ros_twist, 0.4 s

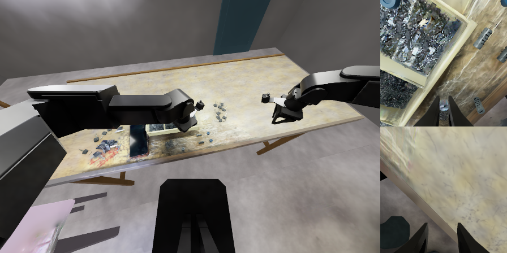R 482 -343 95, 0 0 -100, 91 -41 0, 31. L 449 56 64, -2 1 -100, -76 -65 1, 9. Base. Camera 220 27 478, 51 0 -86, 0 -100 0

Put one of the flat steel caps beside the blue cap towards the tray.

right_twist: {linear: {x: 0.002, y: 0.005, z: 0.000}, angular: {x: 0.00, y: 0.00, z: 0.01}}
right_gripper: {position: 0.032}
left_twist: {linear: {x: 0.023, y: -0.112, z: 0.004}, angular: {x: -0.01, y: -0.05, z: 0.00}}
left_gripper: {position: 0.003}
cmd_vel: {linear: {x: 0.000, y: 0.000}, angular: {z: 0.000}}
